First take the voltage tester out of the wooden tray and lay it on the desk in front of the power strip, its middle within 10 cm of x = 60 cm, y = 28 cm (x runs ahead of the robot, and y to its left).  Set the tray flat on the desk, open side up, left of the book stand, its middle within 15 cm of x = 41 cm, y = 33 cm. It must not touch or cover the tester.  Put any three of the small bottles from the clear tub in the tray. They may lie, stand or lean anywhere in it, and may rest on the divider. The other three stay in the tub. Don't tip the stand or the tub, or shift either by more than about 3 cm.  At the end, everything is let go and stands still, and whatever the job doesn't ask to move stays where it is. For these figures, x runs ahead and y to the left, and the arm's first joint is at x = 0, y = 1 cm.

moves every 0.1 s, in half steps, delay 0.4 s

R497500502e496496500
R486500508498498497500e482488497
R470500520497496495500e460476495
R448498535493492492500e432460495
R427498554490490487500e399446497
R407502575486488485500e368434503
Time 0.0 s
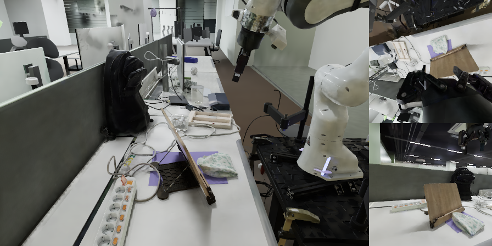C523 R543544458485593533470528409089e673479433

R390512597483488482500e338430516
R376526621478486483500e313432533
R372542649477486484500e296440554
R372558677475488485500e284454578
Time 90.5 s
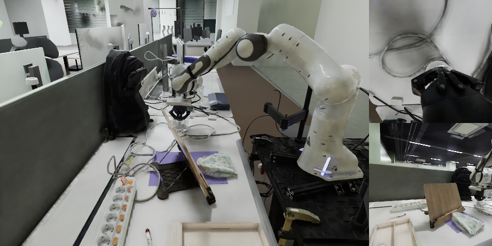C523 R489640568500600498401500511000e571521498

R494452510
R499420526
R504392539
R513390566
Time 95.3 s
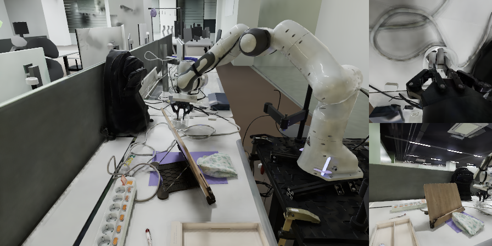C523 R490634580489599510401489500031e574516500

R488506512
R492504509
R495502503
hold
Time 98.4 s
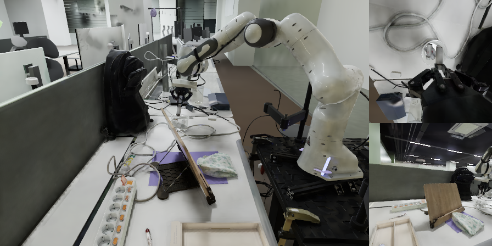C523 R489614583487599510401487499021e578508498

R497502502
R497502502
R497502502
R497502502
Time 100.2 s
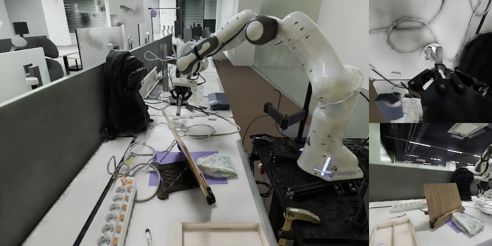C523 R488610576487599506401488493021e580503495

R561420370497470483490
R559410359497468483490
R562404355499468482490
R562402355499468482490
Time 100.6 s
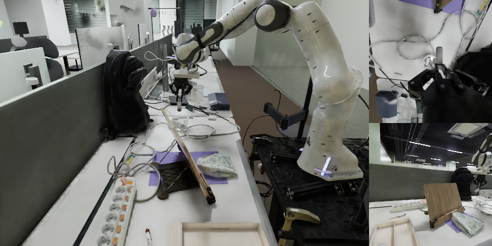C523 R489599561491600501402491482021e583493489

R564404359499468482490
R564406363500468484490
R561408367500468484490
R560410368498468485490
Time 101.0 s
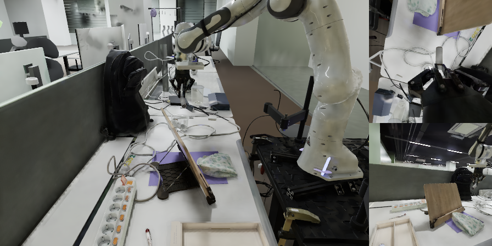C523 R493587541497600495406496467021e589482479

R558412369498468485490
R555414368497470488490
R550438379498474489490
R546460392497478490490
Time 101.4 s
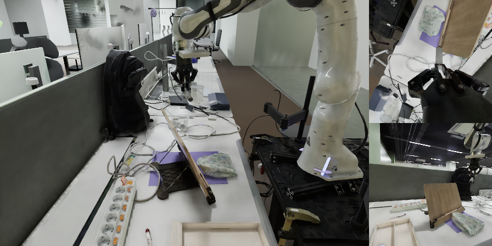C523 R499572520506599492413501451021e597474469

R543480403498480492490
R536494430499486494490
R533504434500488493490
R533512430500486493490
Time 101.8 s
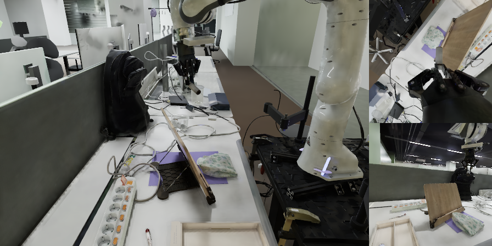C523 R504559497515598490424505436021e603469459

R535516417499484494490
R531512431500488496490
R533516430500488496490
R533518430501488495490
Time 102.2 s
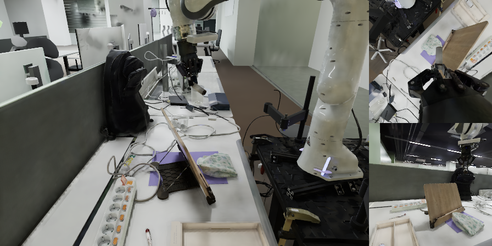C523 R507558486519598490429506430021e606468455

R535524422500486493490
R532522435501488495490
R532526435500486496490
R532528435500486496490
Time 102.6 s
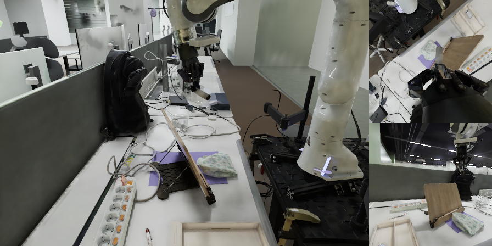C523 R509561474523597489436507424021e607467452

R532532428499486494490
R526528441500488496490
R525530439501488497490
R523534436501486497490
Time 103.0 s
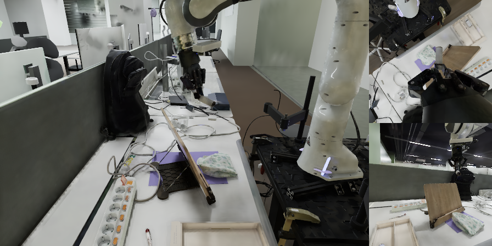C523 R512564462528595489443507418021e607467450

R523540429500486496490
R519536441501488497490
R516540440501488497490
R512544437499488498490
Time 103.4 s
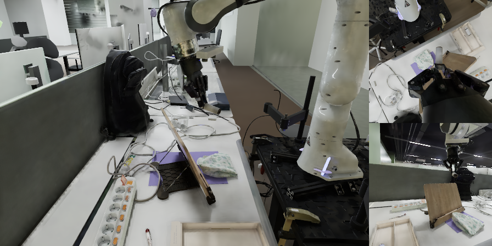C523 R516568451533594489450508414021e607467448

R513548430499486498490
R510542441499488498490
R510544438499488498490
R510544434499488498490
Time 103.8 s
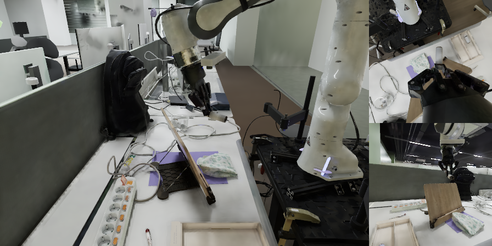C523 R519573439538592491459508409021e606467446

R511548427498486497490
R509542439499490498490
R509544437499488498490
R508546435499488498490
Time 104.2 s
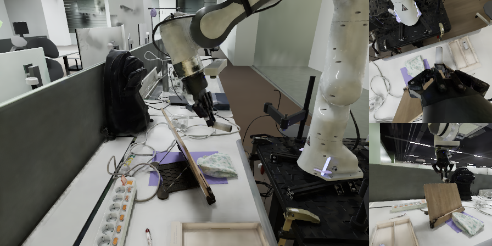C523 R522578428541591492467507406021e603468446

R511548427500488496490
R508542438501490497490
R505544437501490497490
R501544434501490497490
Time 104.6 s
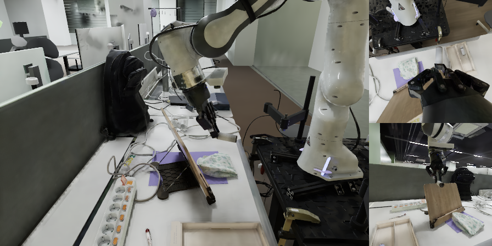C523 R524583417545589493476505403021e600469445

R501546426501488497490
R497542439503490498490
R497548439503490498490
R495554440506490499490
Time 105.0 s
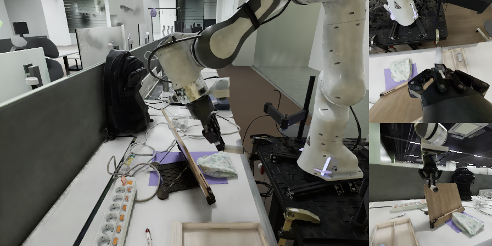C523 R528588408548587494483503401021e596471445

R497560435506488499490
R494554446506490499490
R494564446504492500490
R492572447505494501490
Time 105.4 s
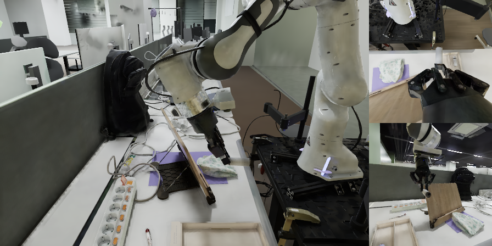C523 R530593397552585495492499400021e590474444

R492582447505494501490
R493572456508496502490
R492580463508498502490
R487588470509502504490
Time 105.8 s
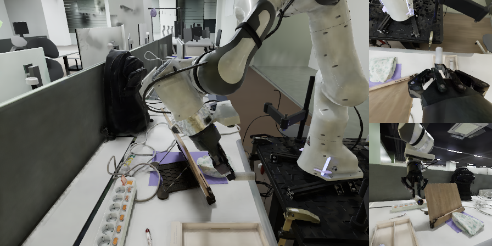C523 R532600387555584497499497400021e582479443

R488600475510504506490
R485588483510504506490
R486594492510504506490
R485598497508504507490
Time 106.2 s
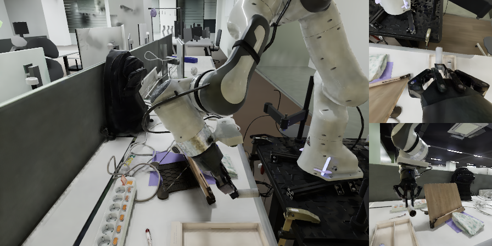C523 R534611379556583499504496400021e574486441

R483604503509504508490
R486592504510504506490
R486584504510504506490
R485574502511504507490
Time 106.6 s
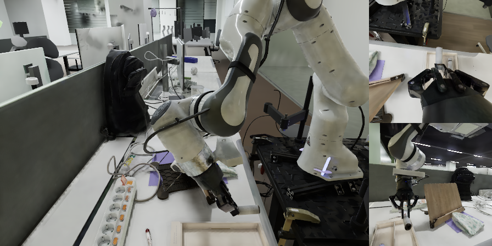C523 R534621376557582499504496400021e568492440

R483568503511504507490
R486560504511504507490
R487552505509502508490
R487546505509502508490
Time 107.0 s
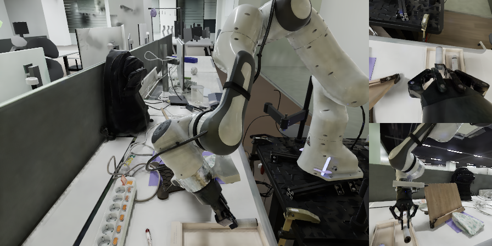C523 R534633376557582498503496400021e563498439

R485540506509502508490
R486536508511502507490
R488536507511502507490
R488536507511502507490
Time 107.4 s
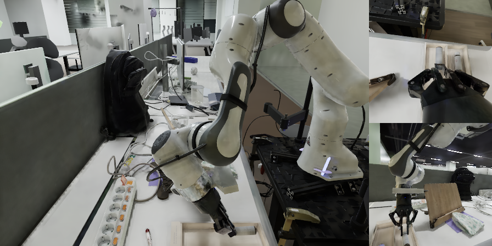C523 R534640376557582498503496400021e560503439

R488534507509502508490
R488528507509502508490
R488522507509502508490
R488518507512502509490
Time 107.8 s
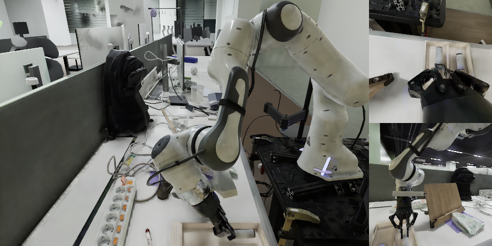C523 R534643376557582498503496400021e559505438

R488516507512502509490
R489516509512502509490
R494514506508502507490
R496508505505500504490
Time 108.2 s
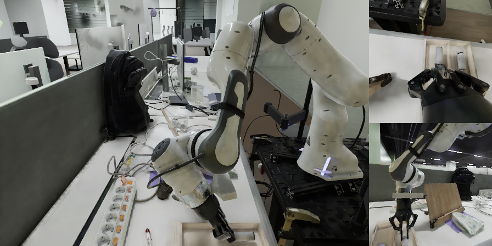C523 R534644376557582498502495400021e558506438

R498504504
R498504504
R498504504
R498498504501500502514
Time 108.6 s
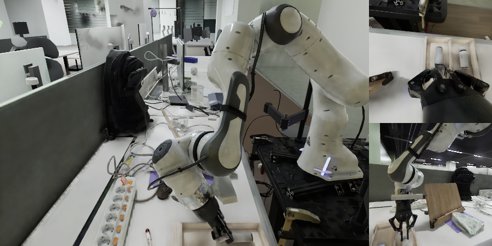C523 R533646376555584501502499400021e558506437

R498492504501500502510
R498452504501502502510
R499410503
R504366502505508501500
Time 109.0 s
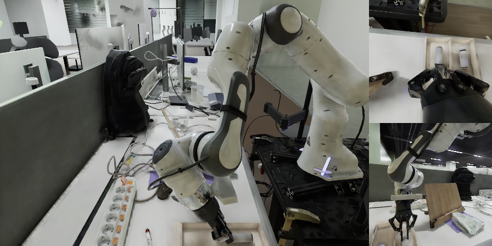C523 R533646376555584501502500400021e558506437

R511332503507516500500
R516318519508520502500
R523362524507516500500
R525368539507518500500
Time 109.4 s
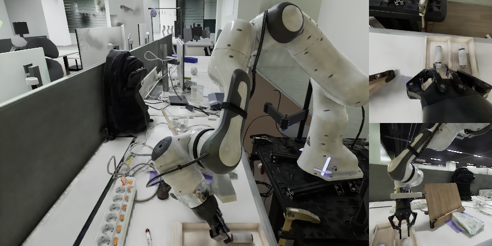C523 R530643376553585501502500400031e560504437

R521378560508520498500
R511374579508524498500
R501374601508524498500
R497378613507526500500
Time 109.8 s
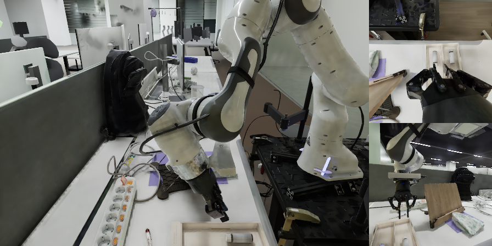C523 R527621376550587501494504400031e568491439

R495386619507524500500
R494396621507524500500
R494402621507524500500
R493406620504522500500
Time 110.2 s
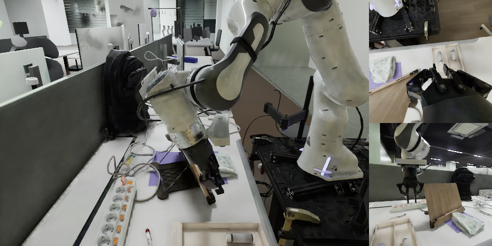C523 R524605387548588500483509402031e578482442

R492406618504522500500
R489404615502522499500
R485402613500520500500
R481402611500520500500
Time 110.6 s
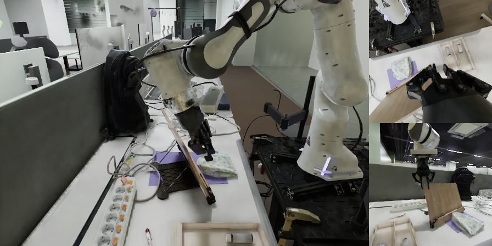C523 R518591406545589499470514406031e587475445

R480404609500518500500
R478406610501518502500
R477408611503516501500
R475408616503516501500
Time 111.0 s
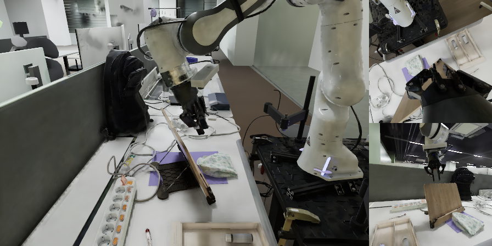C523 R513578425542591499458519411031e594472448

R473408617504516500500
R471410617504516500500
R470410615504518500500
R466414612504518500500
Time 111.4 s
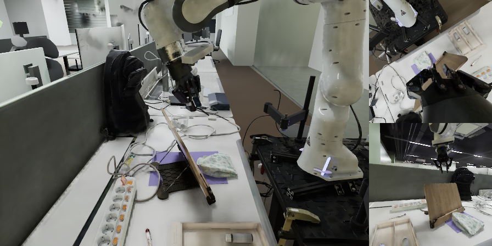C523 R508565442539592497446520418031e597471450

R462418613502520499500
R459420612502520499500
R468446576501514497500
R479472540497508495500
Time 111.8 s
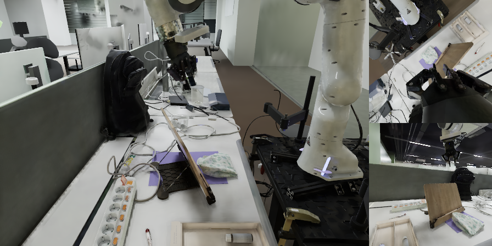C523 R503551461536593498437522425031e596471453

R491492508496502493500
R497500495496500493500
R502500492496500493500
R505498493495498496500
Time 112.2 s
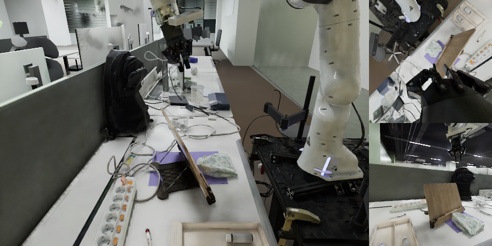C523 R497540478533594498430523433031e592474458

R504498495
hold
hold
hold
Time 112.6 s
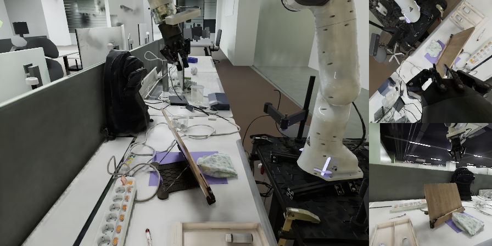C523 R497540478534594497430524433031e590475459

hold
R493512516498504501500e493506508
R468542556500514504500e476520526
R439588617503530510500e451544552
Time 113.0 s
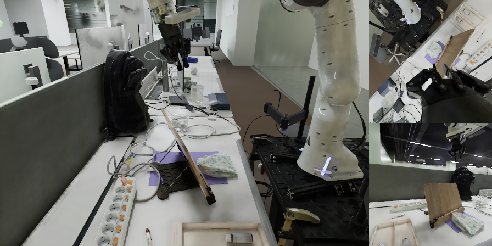C523 R497540478535593497430524433031e589476460

R411644693509548516500e426572580
R426624663509542511500e437564567
R428662702512550512500e427590584
R434692740520560514500e424614595
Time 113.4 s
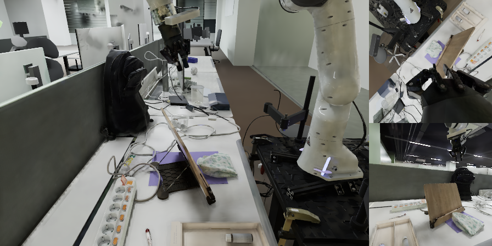C523 R496542481535594496428524435031e588477462

R448646688520548511500e444590570
R469678724525552511500e444614583
R491698746529556511500e451630587
R491648688527544510500e465602562
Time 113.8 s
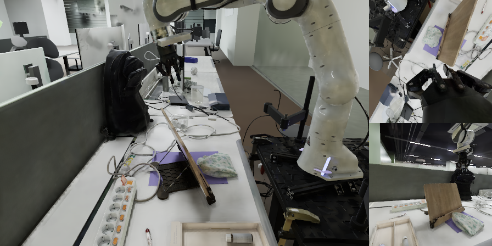C523 R487563509528596492414521454031e580486473

R514664698527544507500e469616567
R526658688531540505500e477618560
R532646678533538504500e482612552
R527614637525528504500e488590539
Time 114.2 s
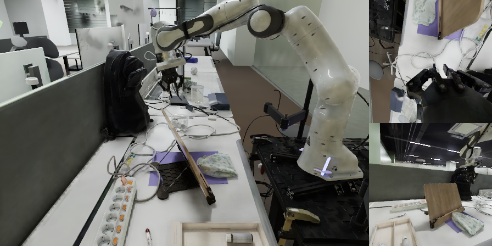C523 R485590543521598495404520481031e573502485

R509564583518516503500e492558521
R491520540514508504500
R481490518511502503500
R482482508510502501500
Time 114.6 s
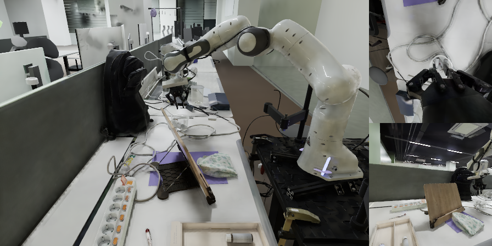C523 R492615570520598502402520503031e570517495

R486484508510500501500
R491490505507500500500
R496494505506500499500
R499496503
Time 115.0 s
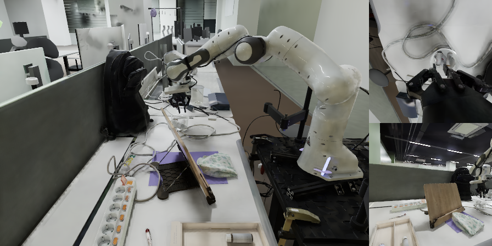C523 R493622577519598505402518508031e570524498

R502496503
hold
hold
hold
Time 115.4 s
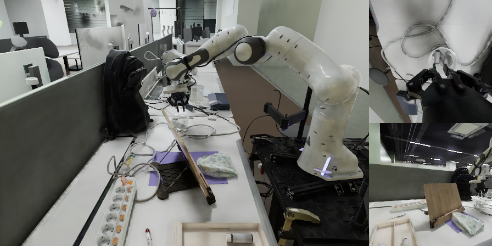C523 R492621578519598508402518509031e569524498

hold
hold
hold
R504528495
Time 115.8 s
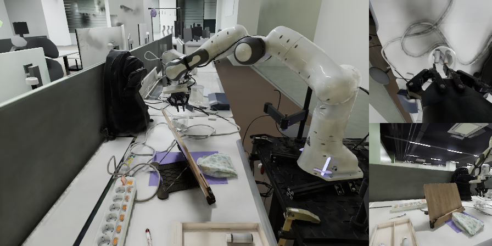C523 R492620578519598509402518509031e569524497

R508558493
R509578492498502501500
R507570496
R508566502
R507558505
R507552508
R507548508
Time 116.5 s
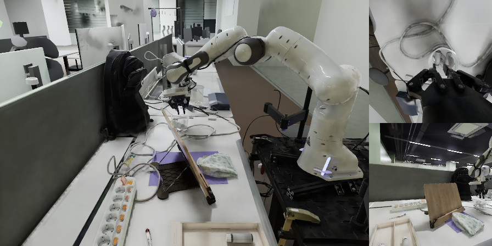C523 R493626577519598508402518509031e569525497

R506544506
R504538507
R503534505
R503532505
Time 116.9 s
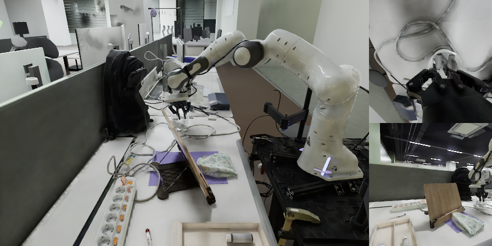C523 R494634577519598508402518510031e568528498

R501532506
R501532506
R501526506
R500522507
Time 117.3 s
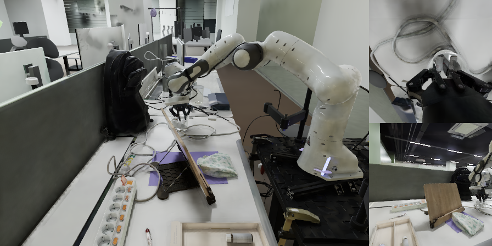C523 R495637578519598508402518510031e568530499

R500516507
R499514505
R499512505
R499512505
